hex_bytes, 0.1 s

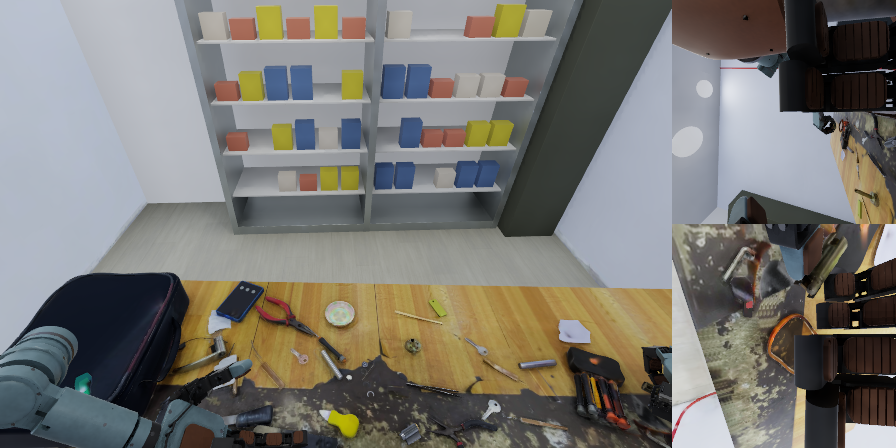R 598 601 278, 26 96 -6, -55 9 -83, 15, tips -72 -79 102, -73 -109 110, -46 -107 100, -14 -81 61, 5 -92 52. L -103 477 200, 76 -61 23, 65 66 -39, 146, tips -81 47 121, -118 210 87, -92 222 82, -12 82 61, 8 92 53. Base. Camera 664, 0 61 79, 100 0 0

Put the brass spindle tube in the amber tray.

8F87458857EA805885EA4800800800800800800800800800800800800800800800800800800800800800008800800800800800800800800800800800800800800800800800800
